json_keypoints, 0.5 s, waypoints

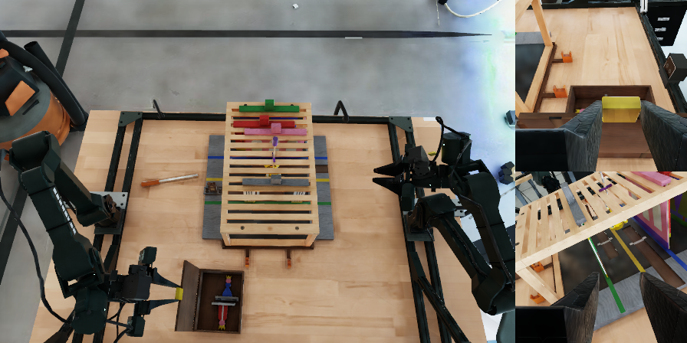R 72 -291 214, 18 91 -37, 90 -30 -31, 30. L -222 208 185, -2 -88 -48, -100 3 1, 26. Camera -297 12 1047, 41 1 -91, 2 -100 0
{"right": {"points": [51.3, -400.4, 258.9, 49.7, -283.5, 221.9, 94.9, -298.5, 206.6]}, "left": {"points": [-219.5, 313.0, 242.9, -245.5, 208.4, 185.4, -199.5, 207.2, 185.2]}}

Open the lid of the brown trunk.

{"left": {"points": [-218.9, 326.8, 231.4, -243.2, 218.8, 180.7, -201.4, 217.5, 180.6]}}
